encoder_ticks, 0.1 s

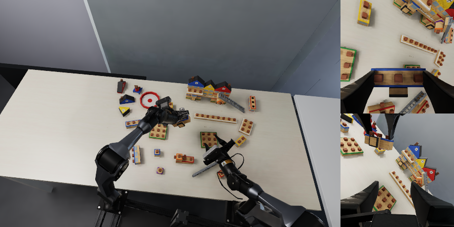R joints 50 65 -17 39 -27 -64, 267 -134 197, 86 40 -32, 51 -65 56, 56. L joints -34 98 -82 -19 42 -35, 385 33 180, 42 -43 -80, 16 -84 53, 77. Camera -120 43 1056, 51 3 -86, 10 -99 3
2617,2790,1858,2496,1738,1318,56,1662,3165,1110,1827,2530,1648,77

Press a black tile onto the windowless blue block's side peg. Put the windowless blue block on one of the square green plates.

2520,2687,1889,2450,1918,1361,95,1649,3127,1175,1949,2493,1604,66
